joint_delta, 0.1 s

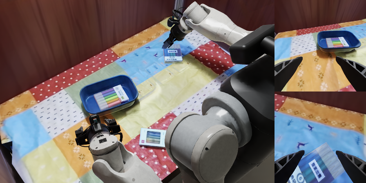R joints -43 -56 55 -55 23 55 27, 609 -302 50, 47 17 -87, 32 -95 -1, 82. L joints 117 -81 -123 -135 6 49 -51, 353 294 147, 78 -24 -58, -29 -96 0, 82. Camera -119 460 933, 50 -38 -78, -60 -80 0

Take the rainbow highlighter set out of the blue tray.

R570456448623474466533500
